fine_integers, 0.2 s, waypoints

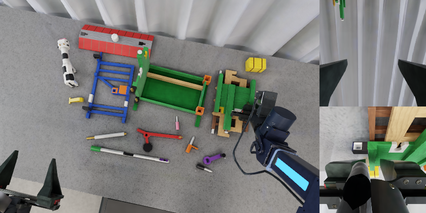R 528 -311 36, 70 2 -71, 0 100 2, 30. L 246 248 290, 100 -2 -9, 2 100 -5, 86. Camera 311 -16 768, 21 3 -98, 18 -98 1
52789,-31127,3589,77,23631,257,3009,24566,24771,28978,-206,16661,-554,8560

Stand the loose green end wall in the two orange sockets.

52763,-31119,3569,72,23643,270,0,24566,24770,28973,-205,16663,-554,8560
